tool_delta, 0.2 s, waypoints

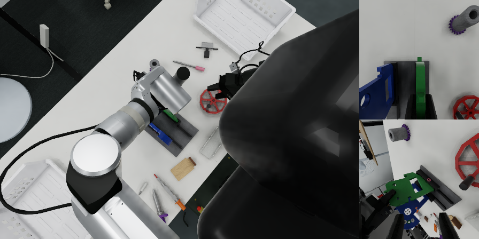R 129 743 246, -78 62 -2, 60 75 -28, 51. L -74 757 220, -18 97 16, 64 -1 77, 10. Camera 932, 0 98 19, 100 0 0

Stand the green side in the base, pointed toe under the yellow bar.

R500500500500500500501 L492500498500506500490
